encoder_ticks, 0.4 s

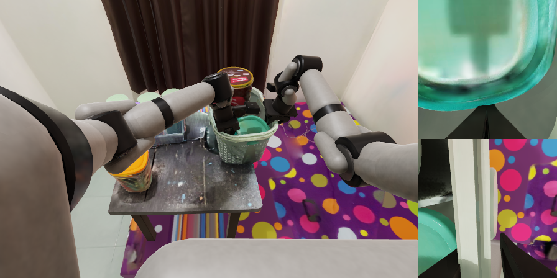R joints -34 0 -1 -69 20 88 1, 620 -152 127, 21 15 -96, 11 -99 -13, 25. L joints -47 13 -52 -78 -13 52 -70, 556 -8 120, -6 -27 -96, -98 -14 10, 0. Torso joints 644. Base. Camera 63 58 619, 70 1 -72, 1 -100 -1
1661,2054,2036,1259,2277,3046,2054,25,1515,2193,1459,1157,1904,2643,1248,0,644,0,0,2048

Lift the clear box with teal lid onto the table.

1694,2082,2016,1200,2389,3063,2156,42,1514,2178,1461,1165,1901,2646,1253,0,644,0,0,2048
